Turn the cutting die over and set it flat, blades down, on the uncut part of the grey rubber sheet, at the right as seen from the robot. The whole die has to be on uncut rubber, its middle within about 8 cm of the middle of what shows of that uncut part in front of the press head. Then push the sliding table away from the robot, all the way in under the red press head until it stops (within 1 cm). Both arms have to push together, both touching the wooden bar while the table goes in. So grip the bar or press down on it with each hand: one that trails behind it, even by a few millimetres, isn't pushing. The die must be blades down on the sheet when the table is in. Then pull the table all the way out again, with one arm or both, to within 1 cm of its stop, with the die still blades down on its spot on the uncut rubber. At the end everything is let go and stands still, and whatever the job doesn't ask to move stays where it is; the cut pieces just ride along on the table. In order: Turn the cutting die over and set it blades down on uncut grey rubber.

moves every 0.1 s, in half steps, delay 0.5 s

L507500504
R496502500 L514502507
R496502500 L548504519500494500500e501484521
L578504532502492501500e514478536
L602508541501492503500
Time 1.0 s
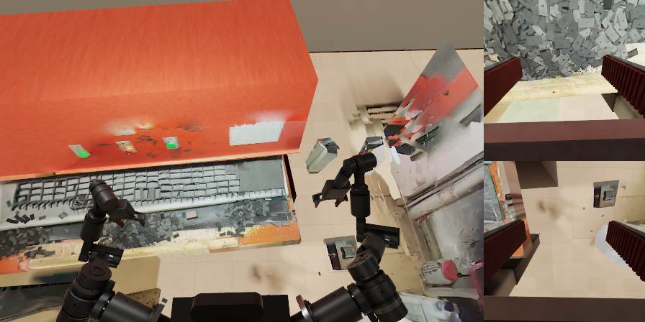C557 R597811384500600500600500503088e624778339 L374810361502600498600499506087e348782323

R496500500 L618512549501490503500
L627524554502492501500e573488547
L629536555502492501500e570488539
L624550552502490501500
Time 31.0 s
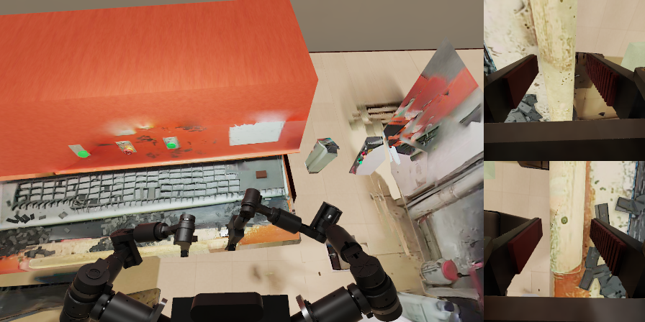C557 R479835348473596496488500599063e578775343 L428834342479598498512500401064e377779336

R499488502 L502488501
Le494490508
Le491490509
hold
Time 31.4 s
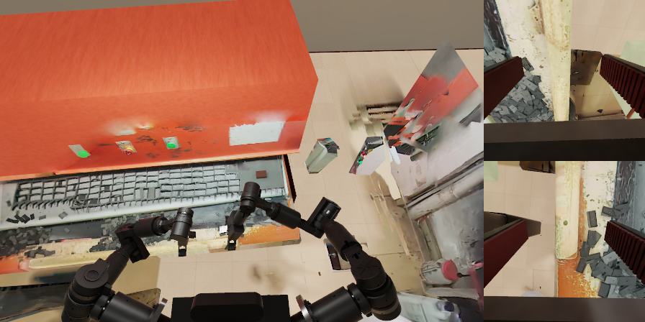C557 R479821349473596497487499599085e575770346 L429820343479598498512500401085e382776340

hold
hold
hold
hold
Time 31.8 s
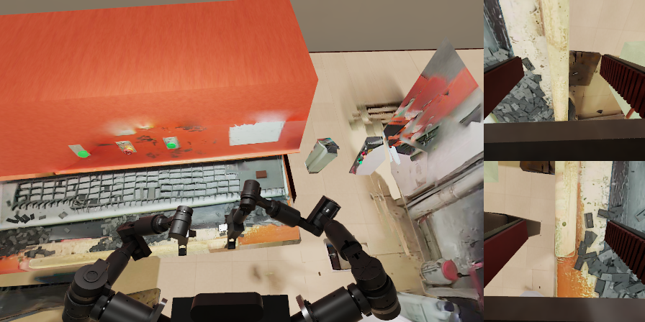C557 R479820349473596497487499599085e574769347 L429819342479598497512500401085e384775341

hold
hold
hold
hold
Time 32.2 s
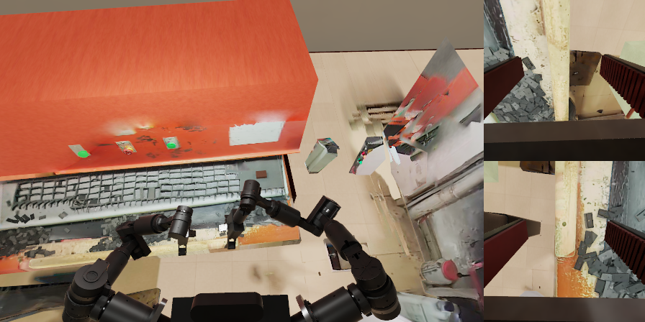C557 R479820349473596497487499599085e574769347 L429819342479598497512500401085e383774342

hold
hold
hold
hold
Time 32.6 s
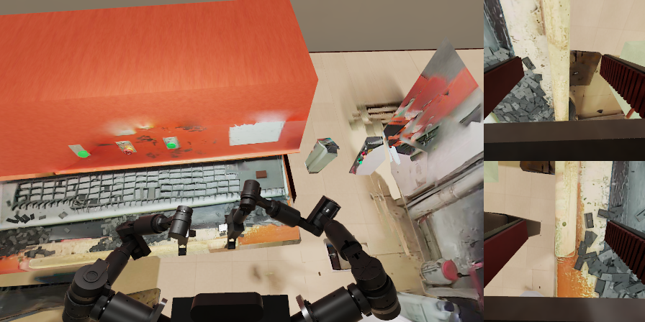C557 R479820349473596497487499599085e574769347 L429819342479598497512500401085e383774342

hold
hold
hold
hold
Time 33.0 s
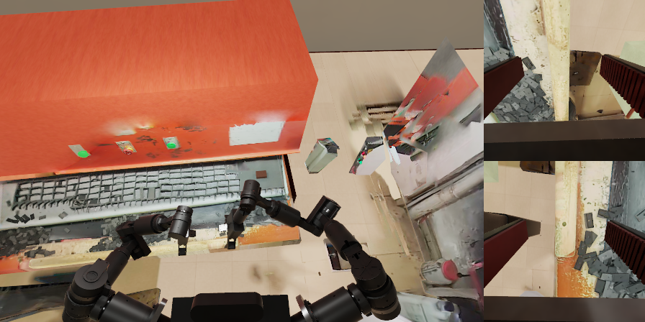C557 R479820349473596497487499599085e574769347 L429819342479598497512500401085e383774342

done
